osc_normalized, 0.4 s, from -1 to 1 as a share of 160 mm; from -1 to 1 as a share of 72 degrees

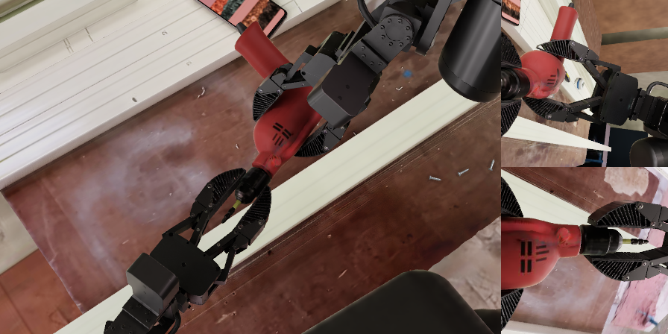R 331 -140 233, 5 60 -80, 93 26 25, 64. L 289 -60 254, 29 -94 -17, -95 -31 7, 31. Camera 157 33 1114, 17 -12 -98, -58 -81 0

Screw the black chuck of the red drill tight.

[0.000, 0.003, 0.005, 0.000, 0.000, 0.000, 0.55, 0.000, 0.003, -0.003, 0.092, -0.297, -0.051, 0.70]
